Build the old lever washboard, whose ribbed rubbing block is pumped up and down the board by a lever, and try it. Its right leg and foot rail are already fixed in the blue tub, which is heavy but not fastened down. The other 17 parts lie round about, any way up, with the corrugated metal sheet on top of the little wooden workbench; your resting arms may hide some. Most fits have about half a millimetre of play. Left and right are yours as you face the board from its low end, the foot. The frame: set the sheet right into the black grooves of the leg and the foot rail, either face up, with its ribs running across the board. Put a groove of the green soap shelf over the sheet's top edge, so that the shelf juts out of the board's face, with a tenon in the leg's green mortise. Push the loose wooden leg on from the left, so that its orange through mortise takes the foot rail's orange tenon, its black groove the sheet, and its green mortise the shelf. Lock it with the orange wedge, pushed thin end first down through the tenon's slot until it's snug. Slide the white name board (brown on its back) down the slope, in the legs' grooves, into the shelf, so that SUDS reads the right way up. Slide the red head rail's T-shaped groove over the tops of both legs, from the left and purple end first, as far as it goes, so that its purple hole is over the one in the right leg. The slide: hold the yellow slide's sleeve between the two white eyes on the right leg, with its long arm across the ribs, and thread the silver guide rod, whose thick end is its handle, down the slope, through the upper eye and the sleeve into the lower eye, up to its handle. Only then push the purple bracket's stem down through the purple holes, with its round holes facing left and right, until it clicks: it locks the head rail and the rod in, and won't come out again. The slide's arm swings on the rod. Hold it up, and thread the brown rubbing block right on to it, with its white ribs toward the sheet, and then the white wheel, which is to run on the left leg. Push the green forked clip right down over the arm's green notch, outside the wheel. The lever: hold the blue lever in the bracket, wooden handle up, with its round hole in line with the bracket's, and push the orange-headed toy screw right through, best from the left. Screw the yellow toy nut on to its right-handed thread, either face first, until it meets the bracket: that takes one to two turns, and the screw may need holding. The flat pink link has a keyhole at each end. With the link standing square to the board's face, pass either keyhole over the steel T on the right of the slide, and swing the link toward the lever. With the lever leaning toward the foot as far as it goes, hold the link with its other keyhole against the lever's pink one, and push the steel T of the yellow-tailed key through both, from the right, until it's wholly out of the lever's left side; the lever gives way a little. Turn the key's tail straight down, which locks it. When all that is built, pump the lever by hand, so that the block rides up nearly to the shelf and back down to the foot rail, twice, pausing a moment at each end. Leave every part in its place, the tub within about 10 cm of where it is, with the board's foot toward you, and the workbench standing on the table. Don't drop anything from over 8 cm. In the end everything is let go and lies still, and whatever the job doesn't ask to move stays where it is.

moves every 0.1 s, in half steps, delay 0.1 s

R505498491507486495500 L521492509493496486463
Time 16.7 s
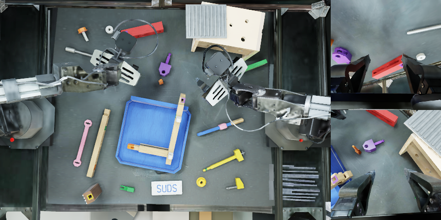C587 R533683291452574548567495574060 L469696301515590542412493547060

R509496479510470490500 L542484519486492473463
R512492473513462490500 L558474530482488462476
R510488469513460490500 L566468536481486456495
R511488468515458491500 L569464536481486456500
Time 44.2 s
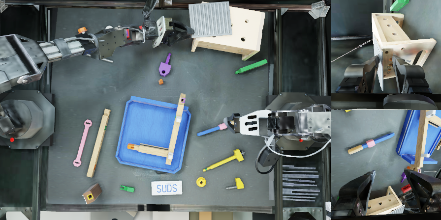C587 R553676252462592500408462493060 L524681321596524516476597498024

L500492497
L500492497
L500494497
L500494497
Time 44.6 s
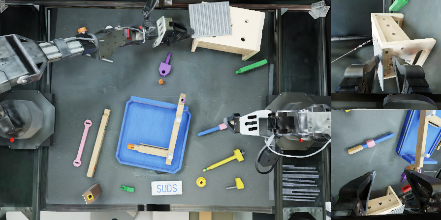C587 R553676252462592500408462493060 L524681321596524516475597499024

L500494497
L500496500
hold
hold
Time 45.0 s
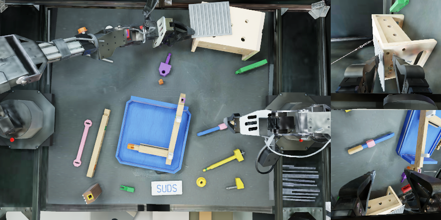C587 R553676252462592500408462493060 L525681320596524515476597499024

hold
L499500502500498500477
L499498502500498500477
L498502499500500500489
L497512500
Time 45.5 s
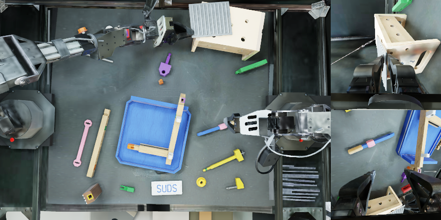C587 R553676252462592500408462493060 L525679320596523516477597499005

L497512500
L498512499
L498512499
L498510499
L500508500
L500508500
L500508500
L500508500
L500506500
L500506500
hold
L500504500
L500496500
L501486498
L500476500
L500462500
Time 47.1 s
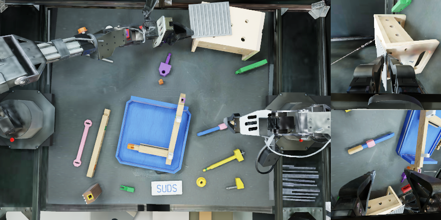C587 R553676252462592500408462493060 L524679320596524515476597499004

L498440493
L495420488501504496497
L481402464502510494497
L467390439505518494497
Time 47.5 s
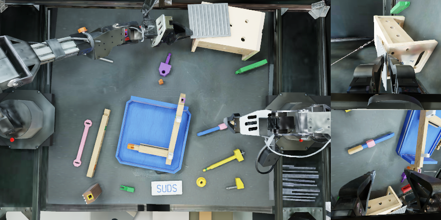C587 R553676252462592500408462493060 L523675317595528513472596498004

L463396428505522494497
L463408428505522494497
L462420430504522495497
L473434447502516494497
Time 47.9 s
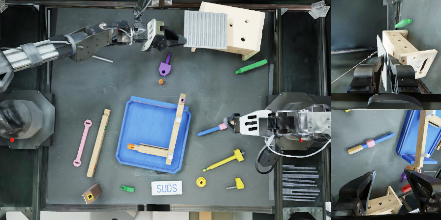C587 R553676252462592500408462493060 L516664306596528501472596502004

L472436449502518494497
L468436441501522496497
L463432431501524496497
L472442449502518494497
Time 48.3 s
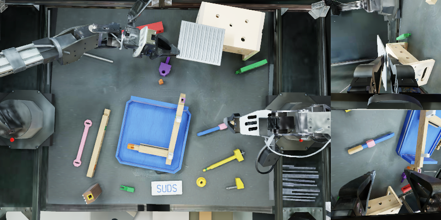C587 R553676252462592500408462493060 L510659295595529489471596505004

L472444449501520496497
L466446441501524498497
L459440433503528497497
L470450455502518494497
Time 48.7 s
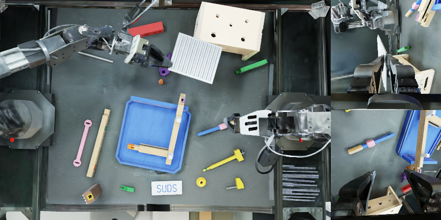C587 R553676252462592500408462493060 L505653285592531475471595510004

L470454455501520496497
L466454447498524499497
L463450441500528497497
L459454436501532498497
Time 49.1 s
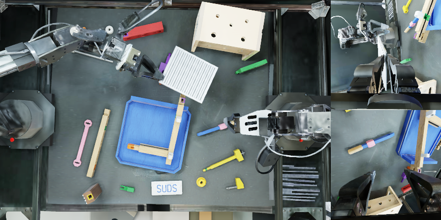C587 R553676252462592500408462493060 L499649276587532462472595514004

L456458433500536500497
L466462449500528497497
L469462449500530497497
L469464446500536497497
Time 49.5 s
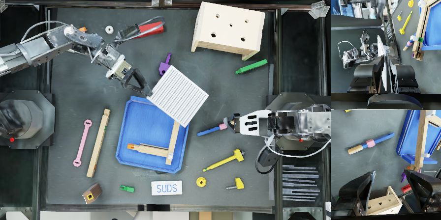C587 R553676252462592500408462493060 L492648265577534446472594519004

L467468442501544498497
L470476445501546498497
L477494453500546500497
L480502458500548500497
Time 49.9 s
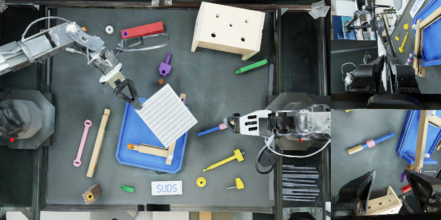C587 R553676252462592500408462493060 L485647256558536427476593527004

L485512467500548500497
L490518474500548500497
L494528482499546502497
L499534489500546500497
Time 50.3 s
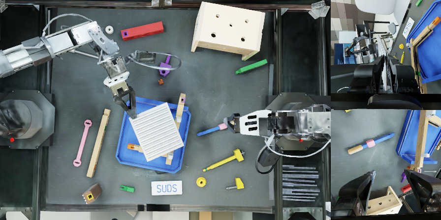C587 R553676252462592500408462493060 L481653252534538414481593533004

L503542497498548499497
L506548502500548500497
L511556512499546502497
L513554516499540502497
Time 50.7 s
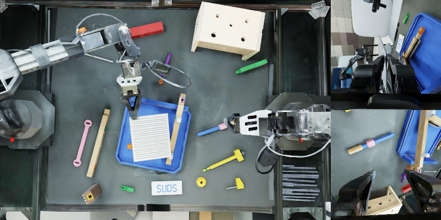C587 R553676252462592500408462493060 L481664252507538408488592537004

L513538516498530499497
L514528514498522496497
L515520513499518494497
L515514513499514494497
